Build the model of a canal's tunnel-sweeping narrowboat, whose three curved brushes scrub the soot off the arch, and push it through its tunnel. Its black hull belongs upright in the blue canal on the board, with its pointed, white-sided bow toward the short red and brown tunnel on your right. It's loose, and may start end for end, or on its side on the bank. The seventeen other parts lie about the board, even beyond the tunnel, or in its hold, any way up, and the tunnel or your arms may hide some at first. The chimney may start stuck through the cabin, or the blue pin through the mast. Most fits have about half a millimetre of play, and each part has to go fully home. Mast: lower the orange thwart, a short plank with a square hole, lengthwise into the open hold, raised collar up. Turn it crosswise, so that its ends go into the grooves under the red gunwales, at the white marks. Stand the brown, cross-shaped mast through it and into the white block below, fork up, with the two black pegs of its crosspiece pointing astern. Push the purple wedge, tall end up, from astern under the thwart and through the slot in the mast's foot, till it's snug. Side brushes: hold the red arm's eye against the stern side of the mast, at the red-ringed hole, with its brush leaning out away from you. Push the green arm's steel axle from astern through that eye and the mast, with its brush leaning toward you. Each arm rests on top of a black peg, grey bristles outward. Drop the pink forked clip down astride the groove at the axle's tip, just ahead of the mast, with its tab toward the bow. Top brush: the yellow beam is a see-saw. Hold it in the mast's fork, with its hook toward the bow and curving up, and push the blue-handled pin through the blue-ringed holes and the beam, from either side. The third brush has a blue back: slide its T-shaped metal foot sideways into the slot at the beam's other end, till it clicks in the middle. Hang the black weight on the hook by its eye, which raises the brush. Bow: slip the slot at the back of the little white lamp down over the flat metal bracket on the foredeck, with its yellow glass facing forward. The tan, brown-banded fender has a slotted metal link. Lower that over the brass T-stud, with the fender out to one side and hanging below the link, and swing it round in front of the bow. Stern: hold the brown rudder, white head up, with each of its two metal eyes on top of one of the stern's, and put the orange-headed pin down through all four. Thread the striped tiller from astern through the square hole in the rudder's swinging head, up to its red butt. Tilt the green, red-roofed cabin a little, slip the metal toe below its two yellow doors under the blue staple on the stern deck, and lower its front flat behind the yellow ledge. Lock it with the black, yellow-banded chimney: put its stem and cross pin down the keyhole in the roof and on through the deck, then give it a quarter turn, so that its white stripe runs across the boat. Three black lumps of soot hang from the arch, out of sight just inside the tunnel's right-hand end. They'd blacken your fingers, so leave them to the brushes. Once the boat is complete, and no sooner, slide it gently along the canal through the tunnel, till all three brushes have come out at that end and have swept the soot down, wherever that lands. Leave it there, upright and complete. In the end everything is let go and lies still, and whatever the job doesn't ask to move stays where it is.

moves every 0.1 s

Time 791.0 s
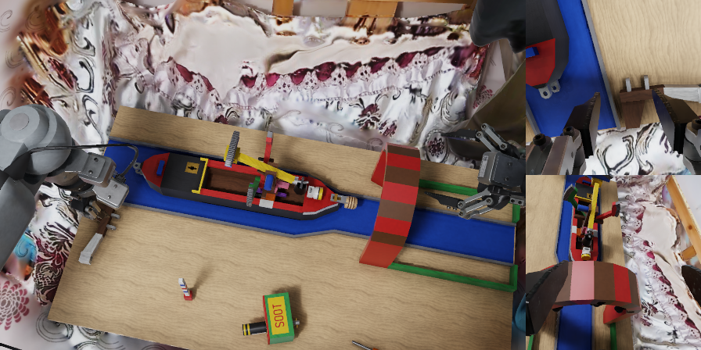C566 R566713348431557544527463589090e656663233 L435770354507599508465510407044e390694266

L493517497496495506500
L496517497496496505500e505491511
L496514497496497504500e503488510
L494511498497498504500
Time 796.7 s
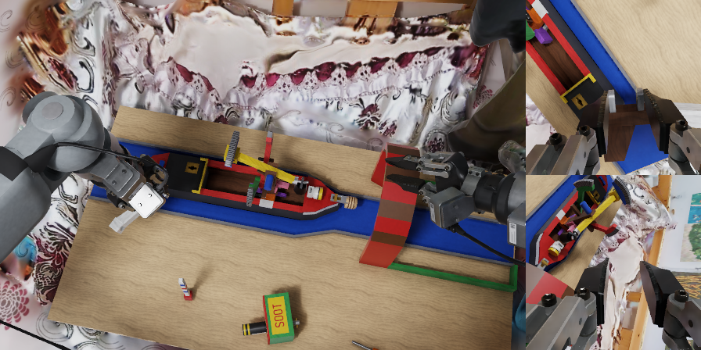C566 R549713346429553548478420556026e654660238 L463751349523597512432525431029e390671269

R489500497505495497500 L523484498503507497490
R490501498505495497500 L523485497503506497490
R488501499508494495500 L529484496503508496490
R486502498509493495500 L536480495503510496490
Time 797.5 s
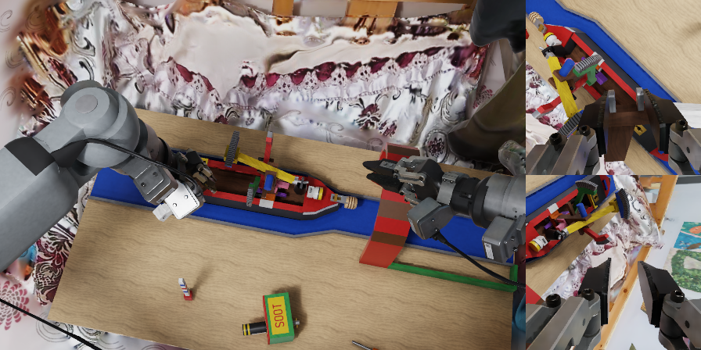C566 R542713346428551547462414534024e653659242 L484739347534593513422536449029e394667274

R490502498506495496500 L523488496502507497490
R491502499505495496500 L524488496502507497490
R490502500507494496500 L529486496503508496490
R488502500508493495500 L536483495504510495490
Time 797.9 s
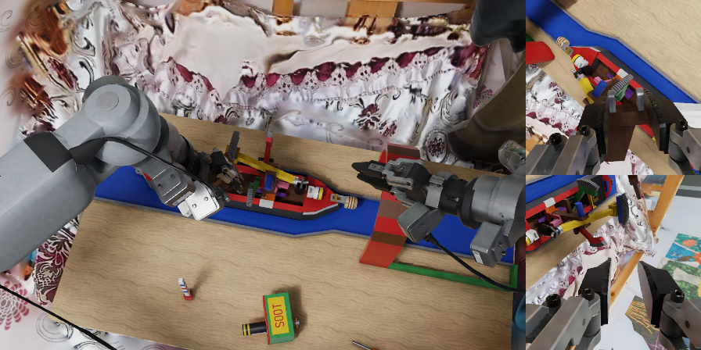C566 R538714346428550547454414522024e652657245 L495734345540591512419541459029e397666277

R491502499505495497500 L524488497503506497490
R491502500506495497500 L524489496503507497490
R491504502508494495500 L530487495504509496490
R489504501508493495500 L536485494504511495490
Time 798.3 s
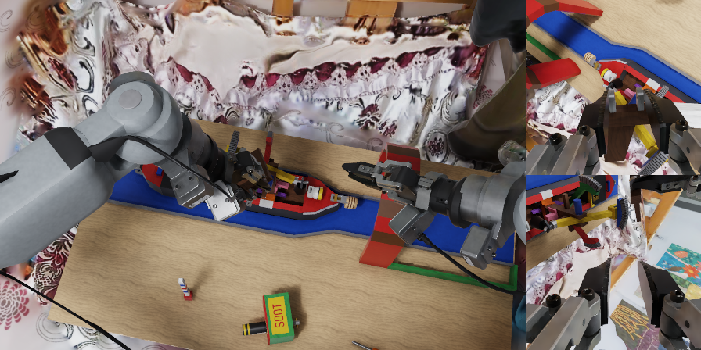C566 R535715347427550547448415509024e651656248 L507729343546588512417547470029e400665281

R493502500505495497500e499504506 L524490496502508497490
R494504502504497498500e499504506 L519493498502507497490
R494504504505497498500 L520494498503507497490
R493505504504497497500 L521494497503507497490
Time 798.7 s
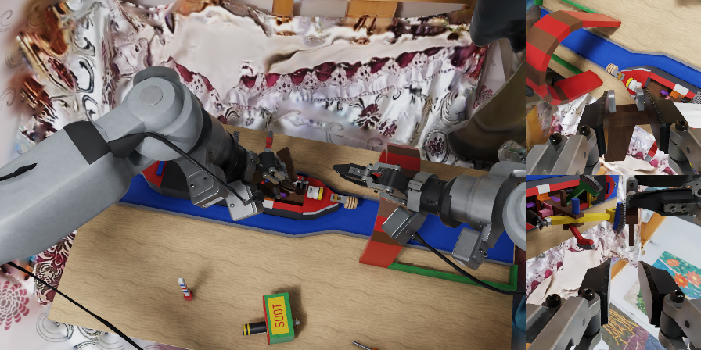C566 R532717347426549546445417500024e650656250 L515726342551586510416552481029e403665285

R495504504503497498500 L517494497502507497490
R496502503503498498500 L513495498502505497490
R498502502 L508497500501503498490
R496502502 L507498498501503499490e502508504
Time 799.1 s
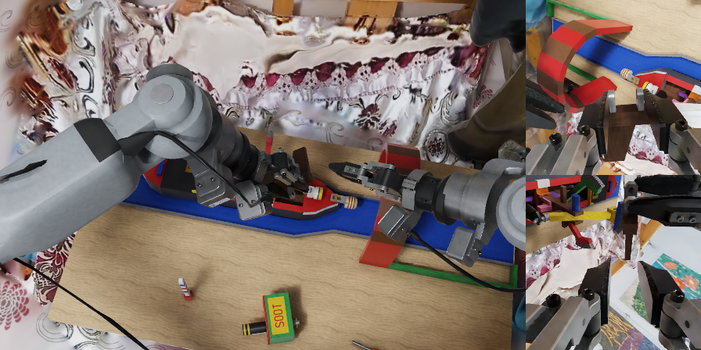C566 R530717349426549546443418496024e649656253 L520725342554584508417554488029e405666287

R495503502 L507498499501503498490e502509504
R496503502 L508498498501503498490
R497503503 L507499499501503498490
R497502504 L507498499501504498490
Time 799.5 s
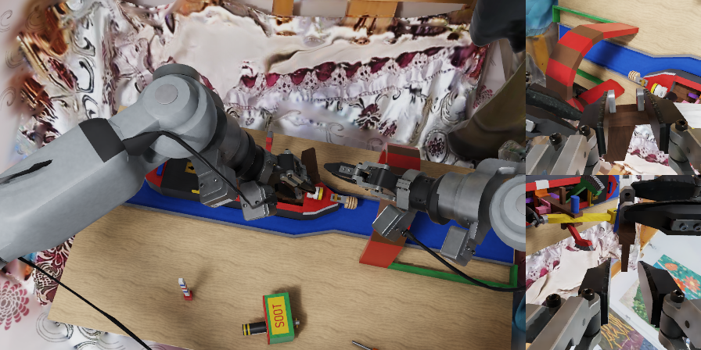C566 R529719349426549546443418496024e648655254 L523724341556583507418556493029e406668288

R496502504 L506498500501503499490
R497501503 L505498500
R499501501 L503499500
Le500506500
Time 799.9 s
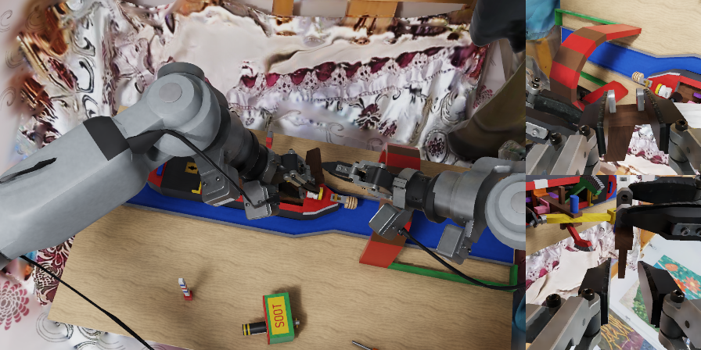C566 R528719350426549546443418496024e647655256 L524724341556582506418557495029e406668289

Le499506500
hold
hold
hold
R497503503500500501492
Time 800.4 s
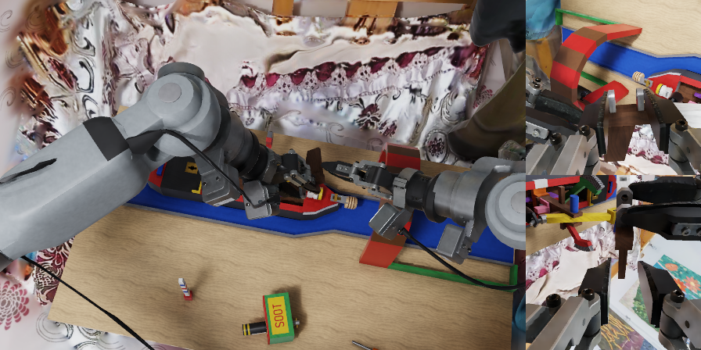C566 R528719350426549546443418496023e647655256 L524724341557582506418557495029e406669289

R493505505499500501492
R491508506499499500494
R491506506
R494506505
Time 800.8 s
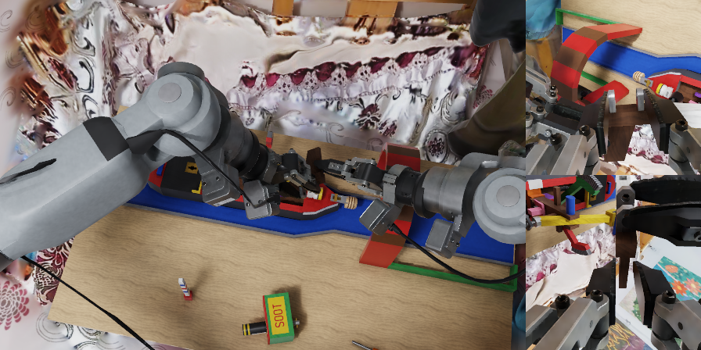C566 R525722352425549545444417496017e645654261 L524724341557582506418557495029e406669289

R495504504
R496503503
R496503502
R496503502
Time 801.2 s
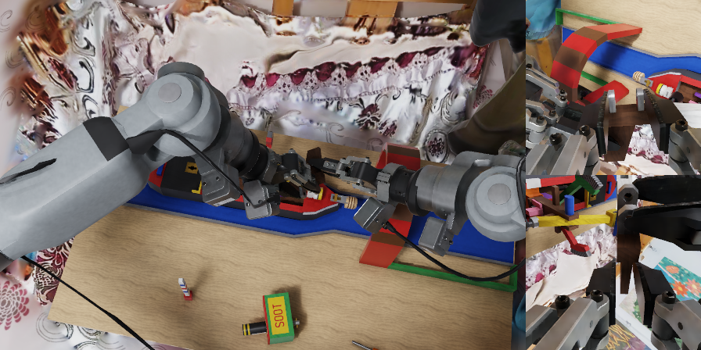C566 R523723353425549545444417496017e643654263 L524724341557582506418557495029e406669289

R495503503
R495503503
R497502502
R499501501500500500483
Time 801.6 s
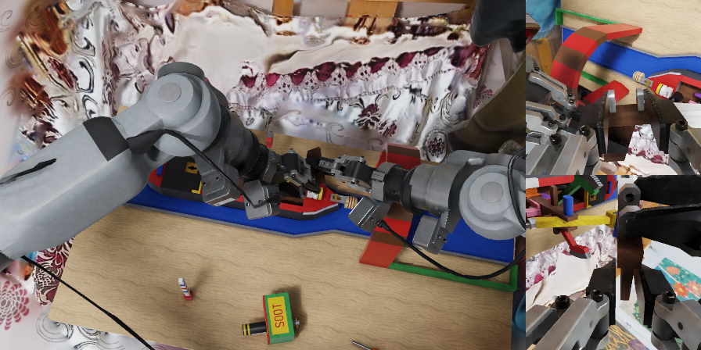C566 R522724354425549545444418496013e642654265 L524724341557582506418557495029e406669289

R500500500500500500483
R499500500500500500491
R500500500500500500494
R500500500500500500494
R500500499500500500494
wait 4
L500499500500501499515
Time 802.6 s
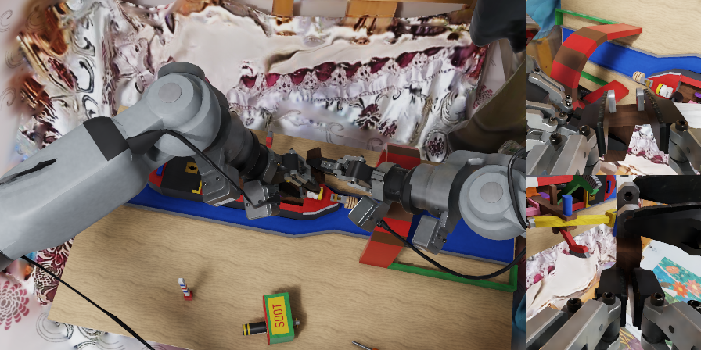C566 R521724354425549545444417496007e642654265 L524724341557582506418557495029e406669289

L500499500500501499515
L500500500500500500514
L499500500500500500505
hold
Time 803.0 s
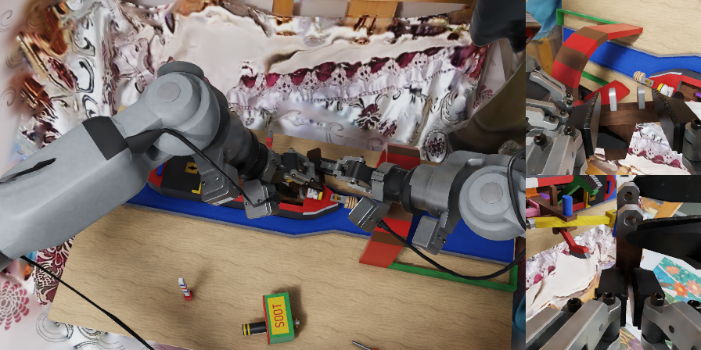C566 R521724354425549545444417496007e642654265 L524724341557582506418557495043e406669289

hold
hold
hold
L498497499
L495493499
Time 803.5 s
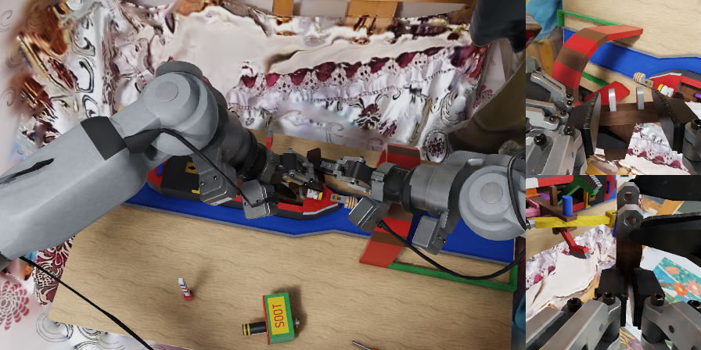C566 R521724354425549545444417496007e642654265 L523723341557582506418558495043e406669288

L491487500
L490483501
L491484502
L492487502
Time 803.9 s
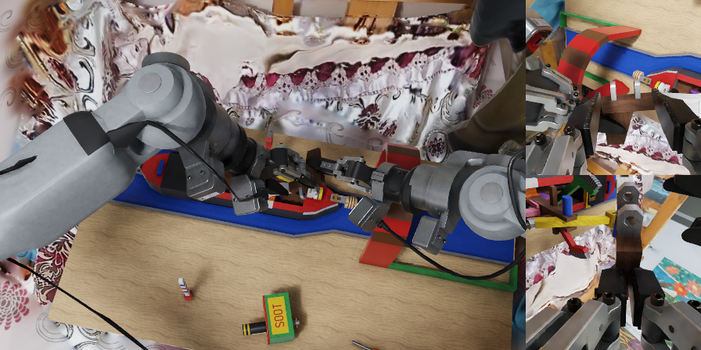C566 R521724354425549545444417496007e642654265 L520718340557582505418558496043e404667286

L495493502
L498497502
hold
hold
R500501498497500503494 L498500498497497498500
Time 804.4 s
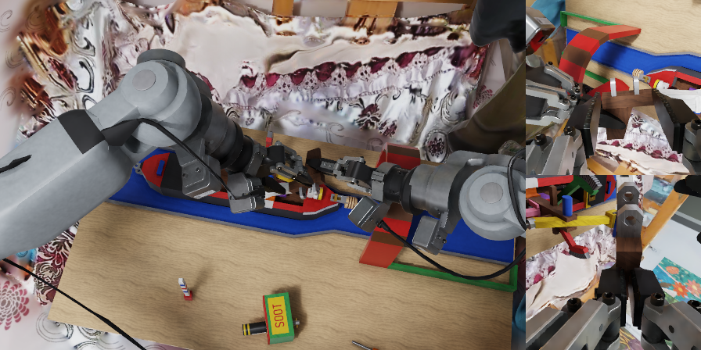C566 R521724354425549545444417497007e643654265 L519717340558581506419558495043e403667285

R499503495493500506494 L497502495495496495500
R500507492489501509494 L493505490491493492500
R499508489486501511494 L491508485489491490500
R499510486485502512494 L487509484488490490494
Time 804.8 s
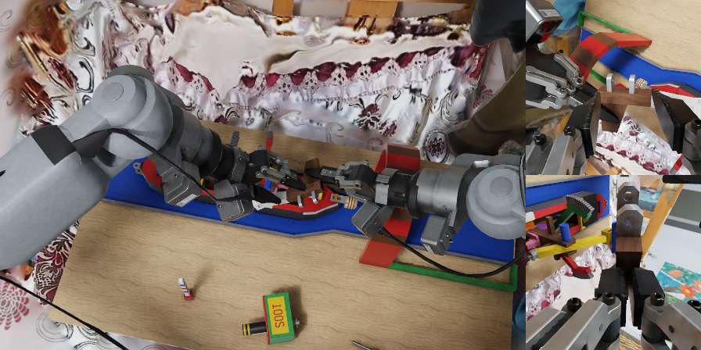C566 R520725350419545538456411511007e644657264 L516717337567574503428566479042e397671279

R499511486485502512494e506518497 L486510480488490490494
R499513483485501512494e507520497 L485511480488490490489e477522468
R499512483485501512494 L484512477488490490492e478522466
R498512482485501512494 L486511478488490489492
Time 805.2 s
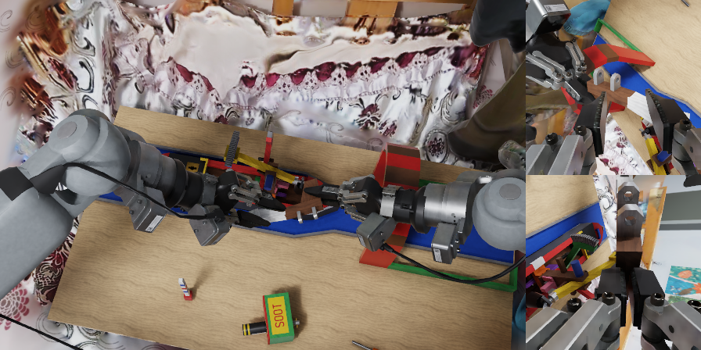C566 R520729342412538530472409531007e646663263 L510720329578563503444571458032e388678265

R498513482485501512494 L486510478488490490495
R499515481485501511494 L487511479488490490500
R499515482485502511494 L488512479487490490500
R498513482485502512494e504520497 L491513480487491490500
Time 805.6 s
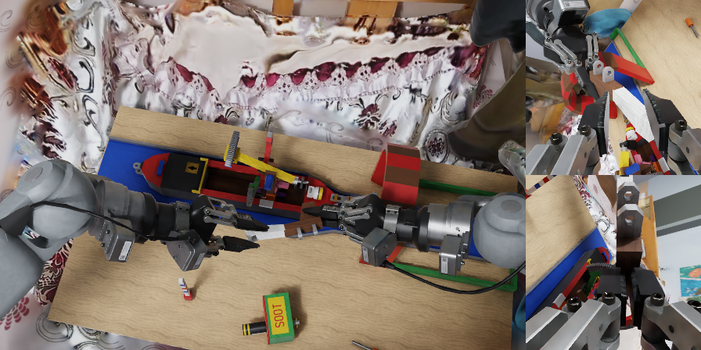C566 R519733335407528524487415551007e647668262 L505723323586551506463570439028e382681251

R498513481485501512494e504522497 L494512483488491490500
R499512482485501512494 L499511486488490490500
R499511485485501511494 L502510488488490490500
R499509491491501507494 L502508491492495494500
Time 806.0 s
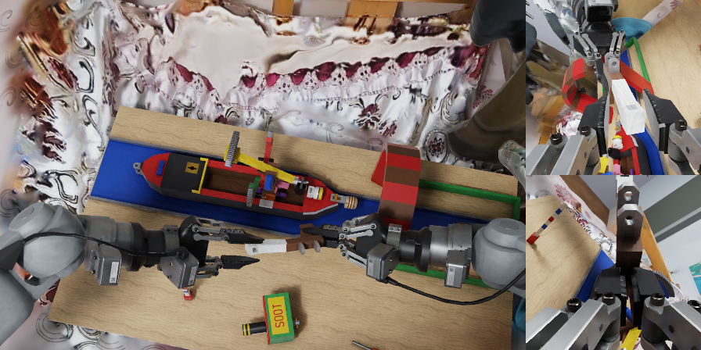C566 R518736329404518521501426567007e648675262 L505726319591539511481564426028e380681242

R499508492492500506494e501514499 L506508494494497496500
R498506491491500507494e501516498 L510505498495496496500
R500506493491501507494 L511507496494497496500
R499504495494501504494 L508504496496498498500
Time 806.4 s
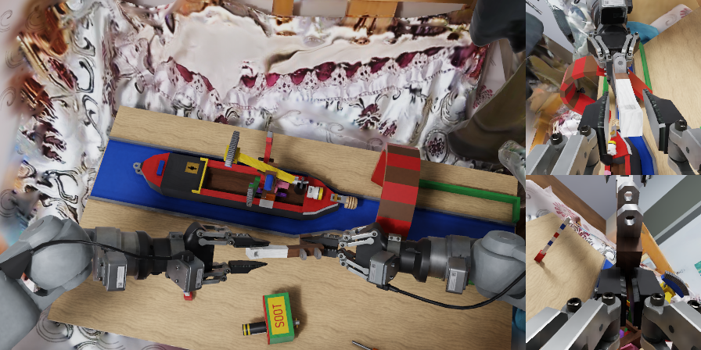C566 R518738326403512520507434575007e648679262 L507727318593535513489560421028e380682242

R499504496496500503494 L506504498
R499503496496500503494 L506503498e501507503
R499504497496500503494e501511496 L507504499e501508504
R499503497496500503494e502513495 L508503498
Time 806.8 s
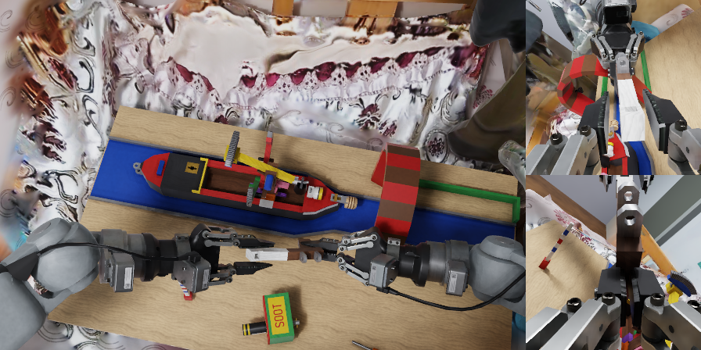C566 R518739324402509519510438578007e648681261 L509729318593535514489559420028e380684243

R500501498496501503494 L508502499
L505502499
L502501499
R499500498
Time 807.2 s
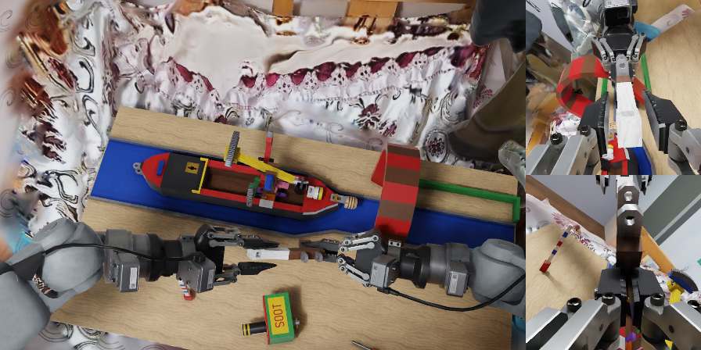C566 R518739324402508520512440579007e648683261 L511729318593535514489559420028e381684244

hold
hold
hold
hold
L505501499
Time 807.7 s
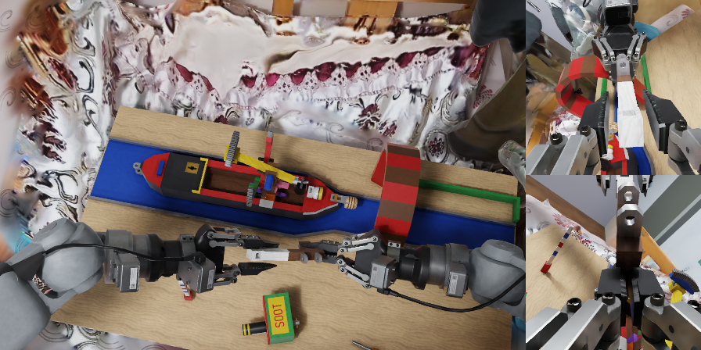C566 R518739324402508520512441580007e648683261 L511729318593535514489559420028e381684244

L509503500
L513504500
L512504500
L510504499
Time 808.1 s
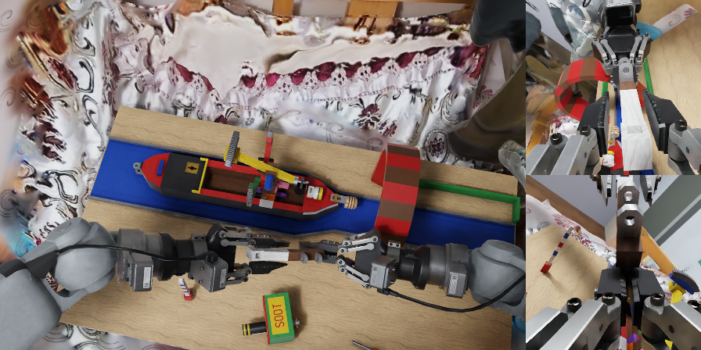C566 R518739324402508520512441580007e648683261 L515730319593535514489560420028e382686248

L508504499
L505503499
L505503499
L506504499
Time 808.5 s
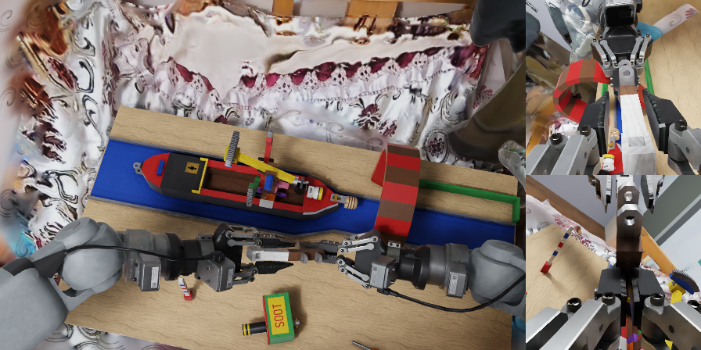C566 R518739324402508520512441580007e648683261 L518731319593535514489560420028e382687250

L506504499
L506503499
L504502500500500500472
L501502499500501500472
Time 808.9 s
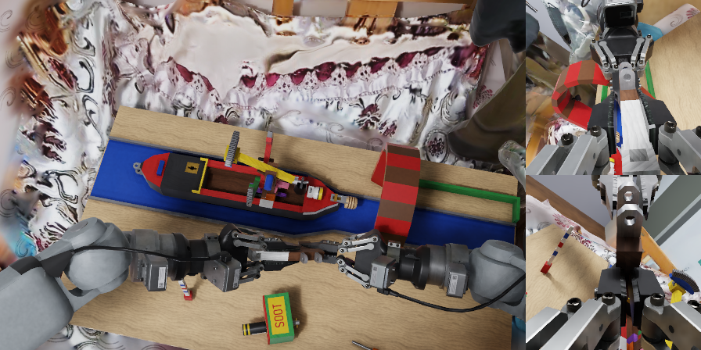C566 R518739324402507520512441580007e648683261 L520732319593535513489560421016e383687251

L500502499499501500483
L500501500499500500487
L500501500500500501487
L500501500500500501487
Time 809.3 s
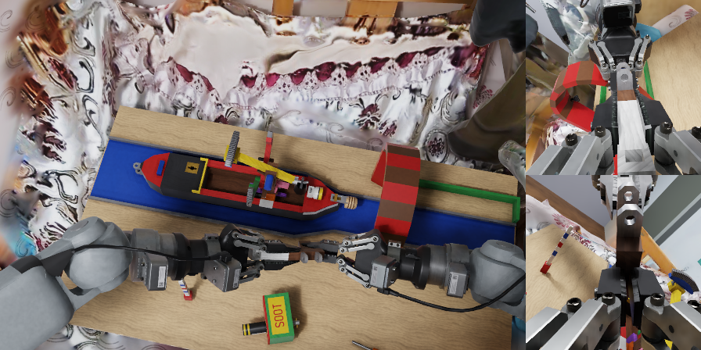C566 R518739324402507520512441580007e648683260 L520732319593535513489559420014e383688251

hold
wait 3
R499500500500500500514
R500500500500500500511
R500500500500500500509
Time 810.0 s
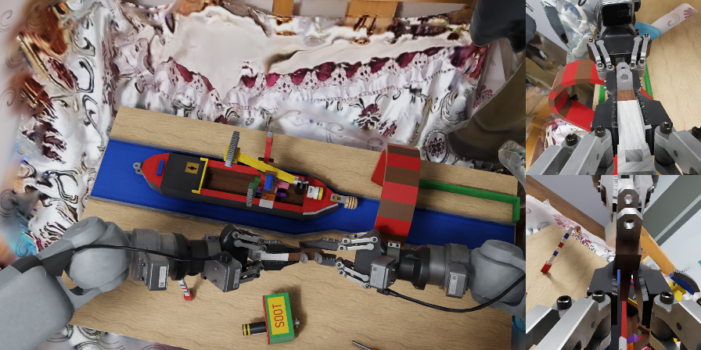C566 R518739324402508520511441580016e648683260 L519732319593536513488559420014e383687251

hold
hold
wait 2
R505499500
R509499499
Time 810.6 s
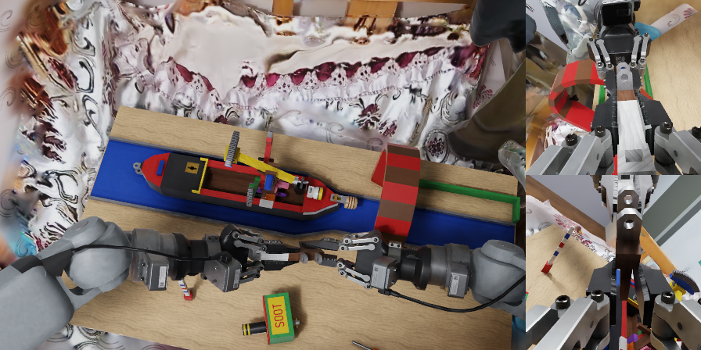C566 R519739323402508520511440580016e649683260 L520732319593536513488559420014e383687251

R512499498
R512500498
R511499499e505508486
R509500500e505509487
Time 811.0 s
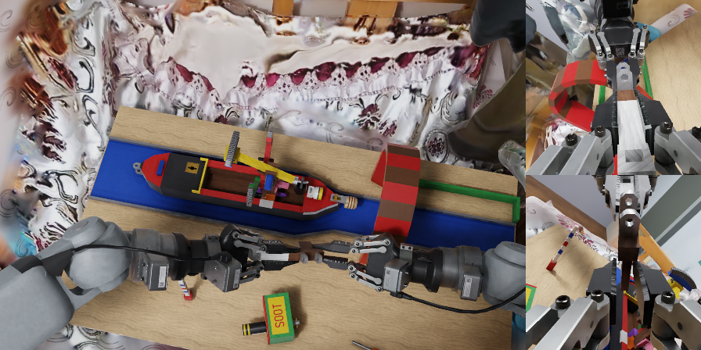C566 R523739322402508519511440580016e651684256 L520732319593536513488559420014e383687251

R507500502
R505500500
R506499500
R507499500
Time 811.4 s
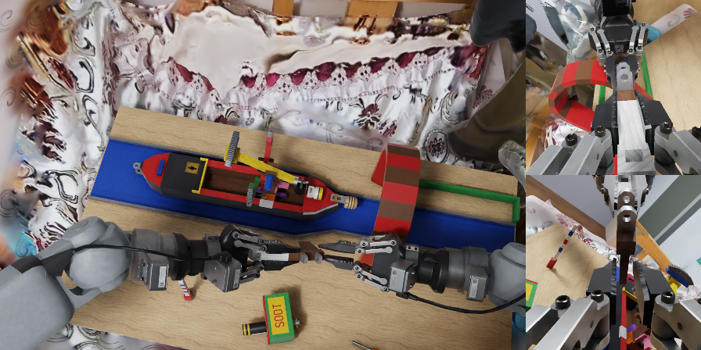C566 R525739322402508519511441580016e651685253 L520732319593536513488559420014e383687251

R507499500e503506490
R505500500e502507492
R503501502
hold
